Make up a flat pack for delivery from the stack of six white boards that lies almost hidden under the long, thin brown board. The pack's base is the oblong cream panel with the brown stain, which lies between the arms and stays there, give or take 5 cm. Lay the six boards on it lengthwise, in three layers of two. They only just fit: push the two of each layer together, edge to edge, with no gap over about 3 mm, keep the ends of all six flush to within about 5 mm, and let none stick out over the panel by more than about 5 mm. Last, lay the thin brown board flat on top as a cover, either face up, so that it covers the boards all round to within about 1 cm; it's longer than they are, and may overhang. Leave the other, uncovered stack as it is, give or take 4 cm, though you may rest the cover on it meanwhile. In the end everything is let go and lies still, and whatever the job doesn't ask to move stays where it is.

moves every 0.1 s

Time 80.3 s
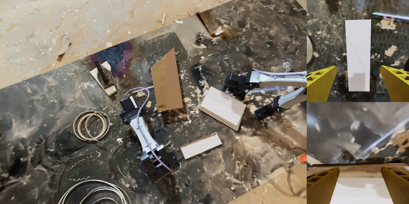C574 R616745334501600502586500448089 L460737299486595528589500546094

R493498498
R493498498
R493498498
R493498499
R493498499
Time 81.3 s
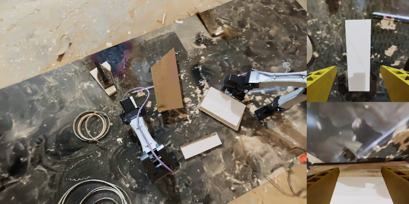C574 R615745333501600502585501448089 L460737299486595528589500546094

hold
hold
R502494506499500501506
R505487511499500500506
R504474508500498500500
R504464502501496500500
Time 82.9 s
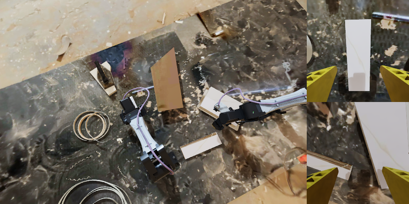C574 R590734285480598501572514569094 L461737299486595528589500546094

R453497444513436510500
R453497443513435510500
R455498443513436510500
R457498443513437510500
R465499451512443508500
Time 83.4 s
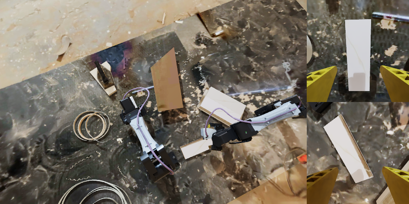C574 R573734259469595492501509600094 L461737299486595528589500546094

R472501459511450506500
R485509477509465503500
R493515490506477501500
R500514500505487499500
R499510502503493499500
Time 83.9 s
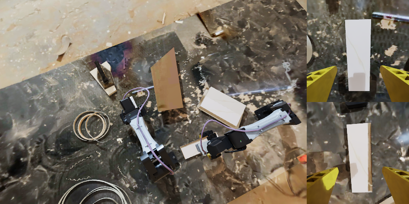C574 R567736250469594488466501594094 L461737299486595528589500546094

R499507503502496500500
R499505503
R499503503
R499504503
R499503503
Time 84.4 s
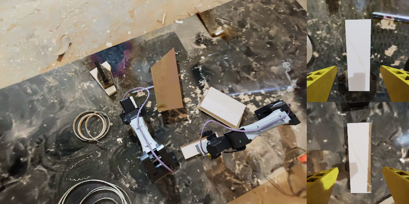C574 R567736250469594488463500593094 L461737299486595528589500546094

R499503502
R499503503
R500503502
R500503502
hold
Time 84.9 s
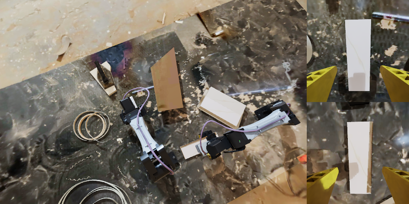C574 R568737250469594488462499593094 L461737299486595528589500546094

hold
hold
R500510501 L500510501
R499521502 L500521501
R500534502500501500500 L499534502
R498539502 L498543504
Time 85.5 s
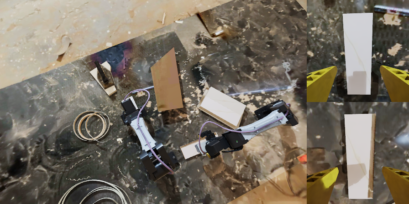C574 R569744251470595489462499593094 L461743298487595527589500546094

R495534501 L496539506
R493527500 L496531507
R492512499498501503500 L494515510504500502500
R492502499498501503500 L494507510504500502500
R494498500 L496504507
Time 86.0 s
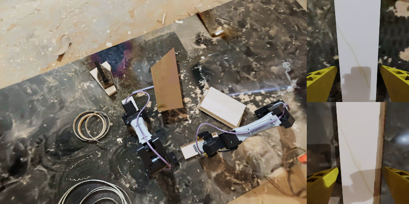C574 R568753251470595489462499593094 L461751298486595528589500546094

R496499501 L498505504
R497499502 L499506502
R498499502 L500506501
R499500502 L500504500
hold
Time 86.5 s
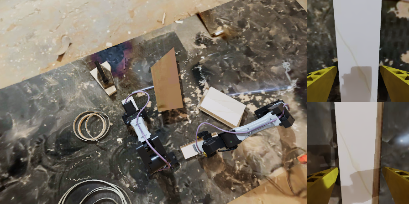C574 R567753251469594488463499593094 L460753299486595529589500545094

hold
hold
hold
R500500500500500500460 L500500500500500500460
R500500499500500500460 L500501500500500500460
R500501500500500500460 L501501500500500499460
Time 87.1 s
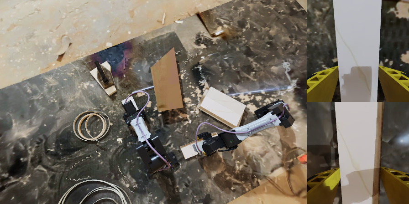C574 R567753251469594488463500593079 L460753299486595529589500545079

R500501500500500500460 L501501500500500499460
R500489500501500500460 L501489500500500499460
R500477500 L501477500
R503458504 L513457499500504500490
R505440508500501500490 L524439498500507500490
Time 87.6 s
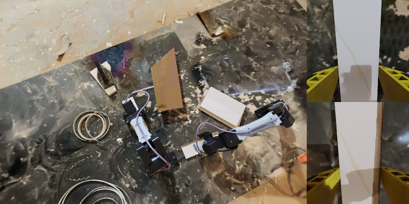C574 R569751252472596490463499593079 L462750298488596526590499545079

R513438525499512502490 L541425498502513501490
R522438542498523505490 L552420501504517502490
R532443560498533506490 L564432494503521501490
R536453569499538507490 L571446484501523500490
R535463572500540508490 L575465474500526500490
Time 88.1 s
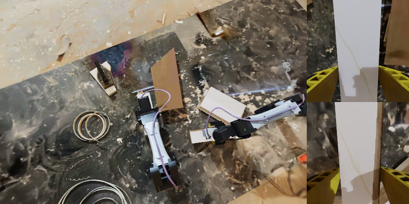C574 R583740271474597498491500600079 L486728297495595530598499519079

R534470572500541508490 L577476470501528500490
R532472570500540508490 L576485465501530500490
R530471568501540509490 L574492460501531500490
R525476560501536510490 L571493459501533500490
R523482552502533509490 L569492459502534500490
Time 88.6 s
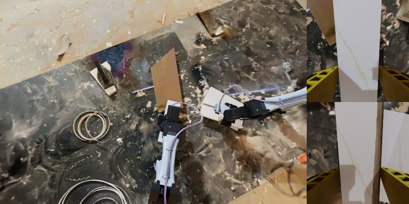C574 R598736297476596511538499592079 L519725283510596528596499471079

R514497535502522507490 L568496461503535499490
R505508522502513507490 L568501461503535499490
R497509511502506507490 L565511462503533498490
R493506506502503507490 L565517466504531497490
R496501505502503505490 L563524468504529496490
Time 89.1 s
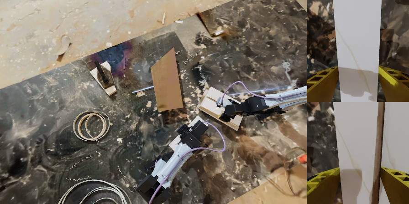C574 R600741304474595515550500587079 L546731264521596516566498425079

R498499504501502503490 L564527468504528496490
R498499504501502503490 L558527472505525494490
R498499504501502503490 L554525476505522493490
R498499503501502503490 L540526488505512492490
R498499504501502503490 L531526496505505492490
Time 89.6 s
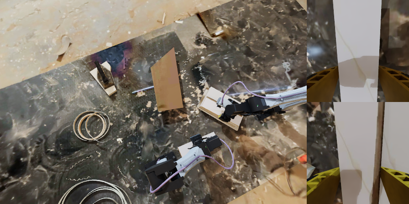C574 R600741304473595515550500587079 L562747251523597508538498407079

R498499503501502503490 L521520503504501492490
R498499503501502502490 L517513506504499492490
R498499503501502502490 L514503506504498493490
R498499503501502502490 L509500504503498495490
R498499503 L506498502502498497490
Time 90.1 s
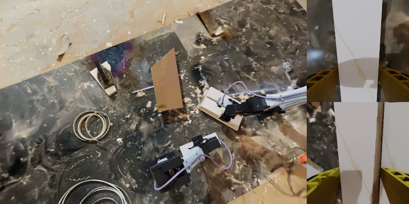C574 R600740304472595515550501586079 L566753251528595510537499407079

R498499503 L504497502502498498490
R499499503 L504497502
R499499502 L504497502
R499499502 L504497502
R499499502 L504497503
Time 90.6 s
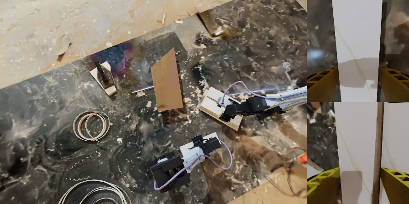C574 R600740304472595516551501586079 L566753251528595511538499407079

R499499502 L504497503
R499499502 L503497502
R499499502 L503497502
L503497502
L503497501
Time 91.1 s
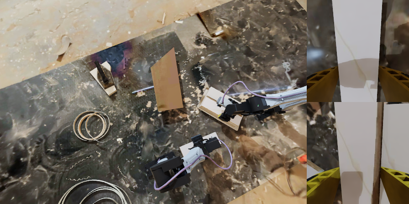C574 R600740304471594516552501586079 L566753251528595511538499408079

L503497501
L503497501
L503497501
L503497501
L501498500
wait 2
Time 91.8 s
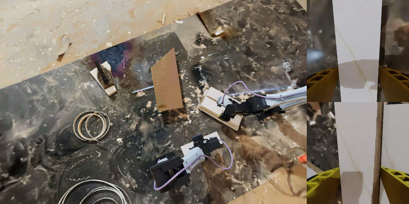C574 R600740304471594516552501586079 L567752252531594512539499408079

L497500499
L497501499
L497501499
L497501499
L497501499
L498501499
hold
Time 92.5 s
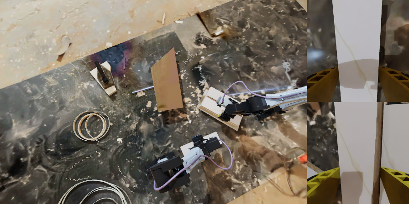C574 R600740305471594516552501586079 L567752252530595512539499408079

hold
hold
hold
R500499500500500499516 L501499500500501500517
R500499500500500500516 L501499500500500500517
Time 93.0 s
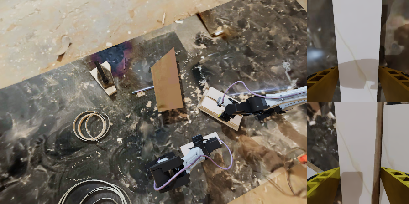C574 R600740305471594517552501585086 L566752252529595511539499408086

R500499500500500500515 L501499500500500500515
R500500498 L500499501
R500500497 L500487501
R500500497 L500475501
R500500497 L496465504497498499500
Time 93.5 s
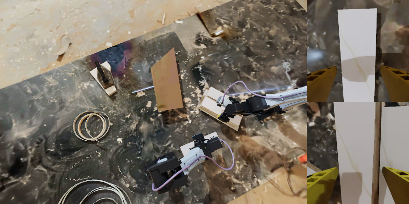C574 R600740305471594518552500585094 L568747252532594512538499408094

R500500498 L489463506494495499500
R500500497 L473474519484484497500
R500500497 L462484531475474494500
R500500498 L460489546469468488500
R500499498 L468488551467468482500
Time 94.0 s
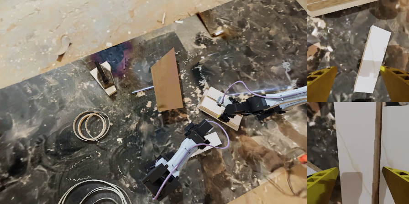C574 R600740305471594517552501585094 L557735269539592508566478428094

L479478553470472477500
L484471553474476475500
R500486499 L485461548479480475500
R499473498 L484454546482483476500
R489468484500493500500 L478459546484483476500
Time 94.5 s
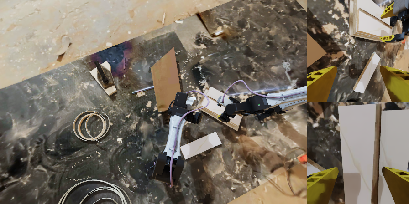C574 R598736304471594516552501586094 L546720297561579510576446463094

R483470471501485500500 L473467547484483476500
R473484449501474499500 L464481548484482475500
R467501434502466496500 L460489550485481474500
R462514426503461495500 L455494549488481474500
R460515424503459496500 L452495549490482474500
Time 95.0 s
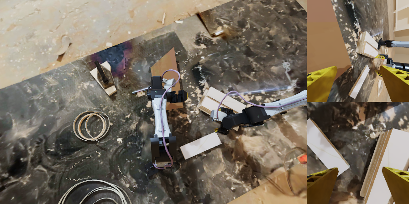C574 R584730282466594506520501598094 L527713320574563523566426489094

R459511426502459498500 L447494546493483474500
R458508427502459498500 L443493545496483474500
R465509436502463498500 L439503538497483474500
R472512444502466497500 L437511534498484475500
R488519464503475496500 L438525529499485476500
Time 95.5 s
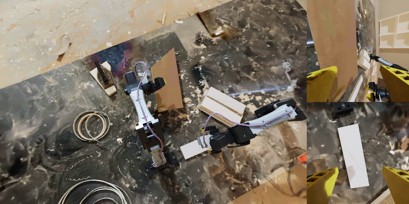C574 R567731255464593490475501597094 L500714338579545542547412505094

R497524478503483496500 L439533527500486478500
R505523491503490496500 L457536519501493481500
R505517494502494497500 L473533515502498485500
R504513495501496497500 L490528509502505489500
R504512496501497497500 L501524504502509491500
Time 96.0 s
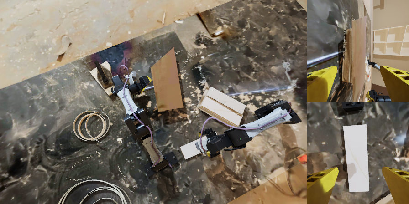C574 R566734253467594489466499594094 L484726346580534550536407506094

R504512496501497497500 L505520499501509492500
R503512496501498498500 L508520493498508492500
R503510496 L509515490497505492500
R502506497 L508510492497503492500
R501503498 L507507494497501492500
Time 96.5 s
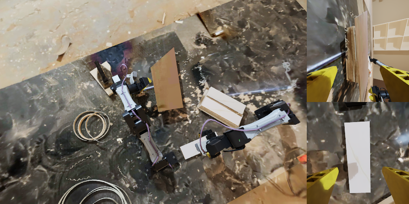C574 R567737252469594489464499593094 L484730346583533544536407502094

R500502500 L506507496497501492500
R500502501 L505507497497500492500
R500502501 L505507497497500492500
R500502501 L504507497497500493500
L504506497497500495500
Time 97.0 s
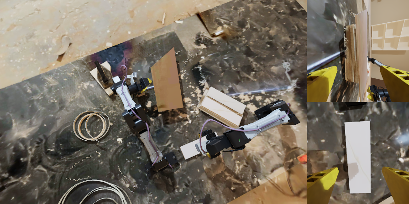C574 R567737252469594489464499593094 L485731345585530543531405503094

L502503498498500497500
hold
hold
hold
hold
hold
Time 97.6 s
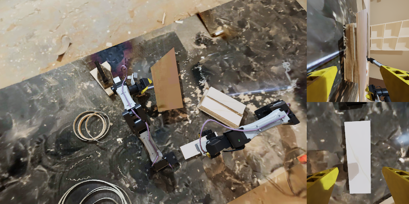C574 R567737252469594489464499593094 L485731345586528543529404504094

R500510500500499500500 L504503501500500500460
R500521499 L508505502500500500460
R500534498 L514506503500499500477
R497539497 L517503505
R496534496 L516495508503499502500
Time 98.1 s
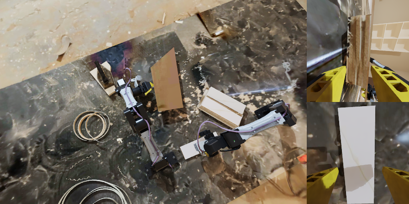C574 R569748252471595490464499593094 L491739344587528541526404510054

R495526495 L512483512506499504500
R494511495498498503500 L511478514507498505500
R493501495498498503500 L512481512506498504500
R495498496499498502500 L511483511505498504500
R497498497 L508483512505498504500
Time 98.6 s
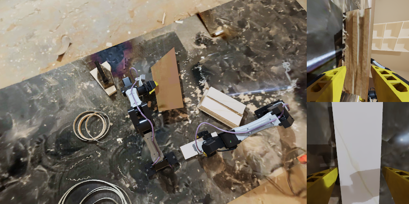C574 R568753252470595489463499593094 L498739346587527541526404509054

R498499497 L502482510505498504500
R498499498 L498482508505498504500
R498498497 L496481506505498505500
R497497497 L496482505505498505500
R497496498 L496482504505498504500
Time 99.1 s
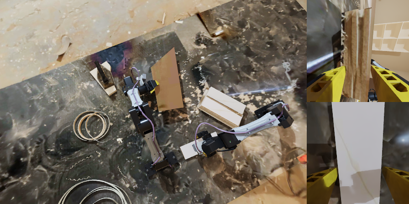C574 R567754252470595489462499593094 L499739347587527541526404509054

R498497498 L496482504505499504500
R500498499 L496484505504499504500
L496490504503499504500
L497497503501499503500
L497500502
